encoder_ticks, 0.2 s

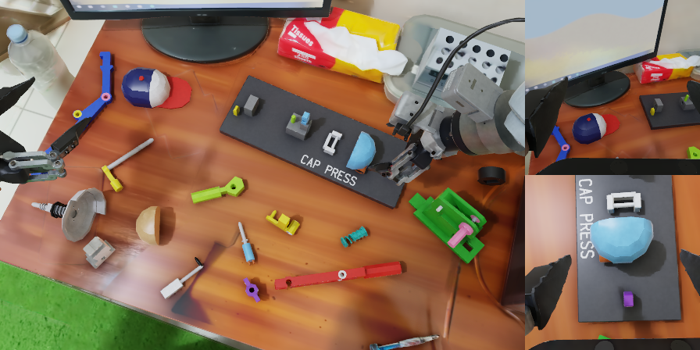R joints 36 56 -89 71 58 -18 -48, 576 -83 92, 4 49 -87, 99 -13 -2, 83. L joints 102 -56 -71 -134 -49 27 16, 424 333 283, 93 -26 -25, -26 -97 2, 92. Camera 240 4 842, 29 10 -95, 32 -95 0
2453,2687,1034,2854,2709,1839,1505,83,3203,1413,1238,528,1487,2354,2234,92

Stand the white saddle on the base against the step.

2456,2688,1035,2854,2710,1839,1502,84,3203,1413,1238,528,1487,2354,2234,92
